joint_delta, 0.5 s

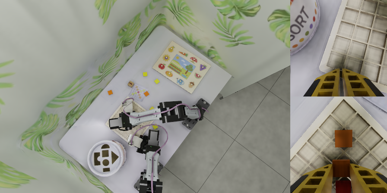R joints 47 124 88 -54 19 91, 316 26 28, 25 -22 -94, -70 -71 -2, 24. L joints -58 77 24 -28 -34 -74, 178 121 19, 54 19 -82, 33 -94 0, 4. Camera 155 66 1352, 11 -14 -98, -78 -62 0

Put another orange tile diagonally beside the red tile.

R500501489505504499496 L501506504501513504499
